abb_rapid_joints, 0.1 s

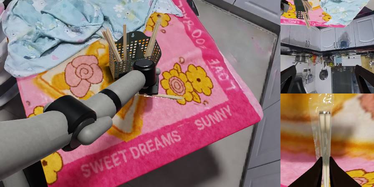R joints -33 -14 -15 -38 -107 -25 -62, 573 -20 14, 19 -13 -97, 60 80 1, 10. L joints 47 72 125 -141 11 -69 -75, 274 258 450, 78 3 -62, -2 100 1, 89. Camera 226 -291 788, 35 32 -88, 84 -52 15
T_ROB_R: MoveAbsJ [-33.3,-14.5,-15.3,-37.6,-106.7,-25.5,-62.3], vmax, fine, tool0;
T_ROB_R: g_MoveTo 10.3;
T_ROB_L: MoveAbsJ [47.5,71.8,124.7,-140.8,11.5,-68.8,-75.2], vmax, fine, tool0;
T_ROB_L: g_MoveTo 89.2;

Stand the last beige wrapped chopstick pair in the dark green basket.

T_ROB_R: MoveAbsJ [-33.2,-14.7,-14.1,-37.6,-107.8,-25.9,-62.3], vmax, fine, tool0;
T_ROB_R: g_MoveTo 1.3;
T_ROB_L: g_MoveTo 89.1;
